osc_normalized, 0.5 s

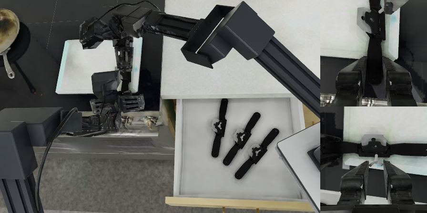R 507 19 65, 5 26 -96, 93 -35 -5, 23. L 443 66 26, 68 -27 -68, -38 -93 -1, 24. Camera 2 3 850, 39 -2 -92, -42 -90 -16

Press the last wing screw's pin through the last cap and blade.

[-0.003, 0.021, -0.035, 0.000, 0.000, 0.000, 0.40, 0.000, 0.000, 0.000, 0.000, 0.000, 0.000, 0.62]
